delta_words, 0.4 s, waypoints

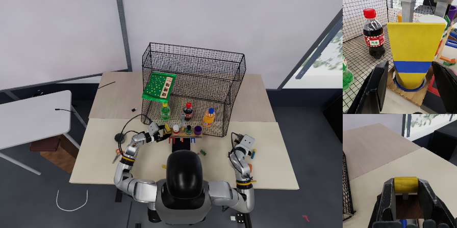R 384 881 428, 57 33 76, 80 0 -60, 24. L -25 879 479, 87 21 45, 47 -1 -88, 49. Camera 1027, 0 83 55, 100 1 0

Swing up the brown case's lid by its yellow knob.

R right 48 up 11 away 48 tipnear 10 cw 1 tipleft 8 close 24 L right 0 open 1
